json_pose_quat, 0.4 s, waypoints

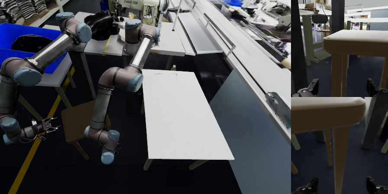R -563 -71 -368, 70 15 -70, 21 -98 0, 88. L -450 342 -326, 58 -77 -27, -80 -60 0, 88. Camera -1012 -243 724, 64 -11 -76, -3 -99 11
{"right": {"position": [-0.563, -0.071, -0.368], "rotation": [0.039, -0.918, -0.097, -0.384], "gripper": 0.088}, "left": {"position": [-0.450, 0.342, -0.326], "rotation": [0.270, 0.713, -0.354, 0.541], "gripper": 0.088}}

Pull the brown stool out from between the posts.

{"right": {"position": [-0.507, -0.054, -0.360], "rotation": [0.045, -0.863, -0.080, -0.496]}, "left": {"position": [-0.413, 0.308, -0.331], "rotation": [0.307, 0.647, -0.315, 0.623]}}
